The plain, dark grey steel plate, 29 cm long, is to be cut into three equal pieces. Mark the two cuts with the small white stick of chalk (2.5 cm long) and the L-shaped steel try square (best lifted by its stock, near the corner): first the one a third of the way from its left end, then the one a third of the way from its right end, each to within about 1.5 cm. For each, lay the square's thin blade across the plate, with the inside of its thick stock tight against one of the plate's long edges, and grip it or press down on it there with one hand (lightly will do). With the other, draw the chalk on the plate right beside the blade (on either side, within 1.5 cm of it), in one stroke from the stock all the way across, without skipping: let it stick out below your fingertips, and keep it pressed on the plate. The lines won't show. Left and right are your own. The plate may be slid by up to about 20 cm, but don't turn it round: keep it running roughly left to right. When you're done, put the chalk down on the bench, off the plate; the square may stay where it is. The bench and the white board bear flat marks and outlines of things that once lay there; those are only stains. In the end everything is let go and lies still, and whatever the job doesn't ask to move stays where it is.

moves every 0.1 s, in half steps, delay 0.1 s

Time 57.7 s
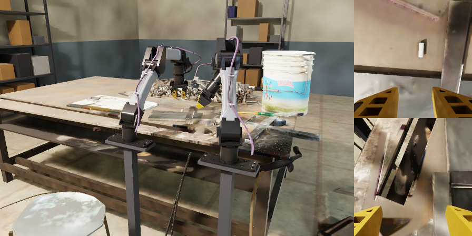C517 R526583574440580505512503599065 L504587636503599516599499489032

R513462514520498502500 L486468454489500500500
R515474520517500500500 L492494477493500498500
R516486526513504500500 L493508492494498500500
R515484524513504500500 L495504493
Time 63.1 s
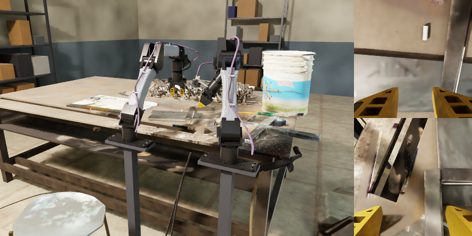C517 R528582577440580510514498599065 L502583631502599513599500489032

done
